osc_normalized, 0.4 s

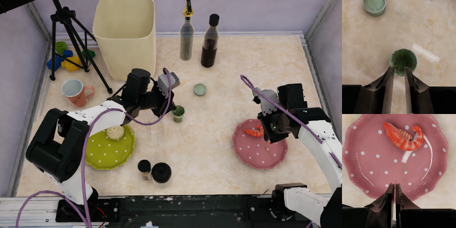R 218 -277 98, 37 17 -91, 43 -90 0, 1. L 340 32 100, 39 -77 -51, -86 -50 9, 13. Camera -159 30 953, 48 1 -88, -1 -100 -1

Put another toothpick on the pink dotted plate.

[0.002, -0.013, -0.177, -0.217, 0.449, -0.017, 1.00, -0.001, 0.013, -0.067, 0.029, 0.042, 0.014, 0.70]
